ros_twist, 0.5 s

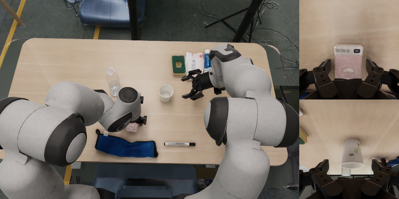R 541 -165 97, -4 77 -64, -100 -5 0, 84. L 373 70 25, 0 1 -100, -6 -100 -1, 69. Camera 13 -21 1142, 40 1 -92, 6 -100 1

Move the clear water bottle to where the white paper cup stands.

right_twist: {linear: {x: 0.000, y: 0.000, z: 0.000}, angular: {x: 0.00, y: 0.00, z: 0.00}}
right_gripper: {position: 0.085}
left_twist: {linear: {x: 0.035, y: 0.023, z: 0.157}, angular: {x: 0.00, y: 0.00, z: 0.01}}
left_gripper: {position: 0.085}
